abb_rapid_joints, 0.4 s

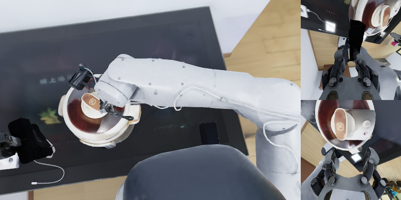R joints 32 -91 -11 -77 28 24 68, 401 134 362, 15 26 -95, 79 -62 -5, 89. L joints -110 -61 117 -110 -76 1 -69, 286 396 443, 10 -25 -96, 34 -90 27, 10. Camera 189 33 1027, 27 -4 -96, -15 -99 0
T_ROB_R: MoveAbsJ [31.7,-90.5,-10.7,-77.1,28.3,23.6,68.3], vmax, fine, tool0;
T_ROB_R: g_MoveTo 88.6;
T_ROB_L: MoveAbsJ [-109.6,-61.0,116.5,-109.5,-76.4,0.6,-69.5], vmax, fine, tool0;
T_ROB_L: g_MoveTo 9.6;

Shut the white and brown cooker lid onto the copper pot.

T_ROB_R: MoveAbsJ [33.8,-85.2,-12.1,-82.6,29.1,21.3,67.5], vmax, fine, tool0;
T_ROB_R: g_MoveTo 89.8;
T_ROB_L: MoveAbsJ [-107.1,-61.7,112.3,-108.6,-78.8,2.9,-69.3], vmax, fine, tool0;
T_ROB_L: g_MoveTo 0.0;
